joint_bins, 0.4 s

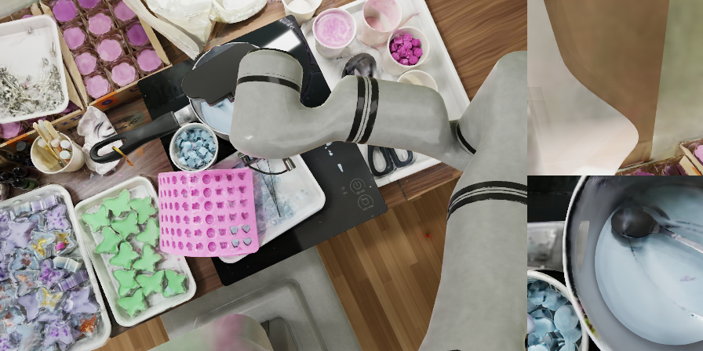R joints 35 86 -124 -105 -123 -93 231, 253 -210 77, 0 0 -100, 9 -100 0, 9. L joints -22 -115 51 72 131 58 -131, 531 322 150, 80 -23 -56, -28 -96 -1, 66. Camera 164 -171 771, 8 -2 -100, -42 -91 -1

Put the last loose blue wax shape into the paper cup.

128 128 129 128 128 128 127 14 128 128 128 128 128 128 128 255
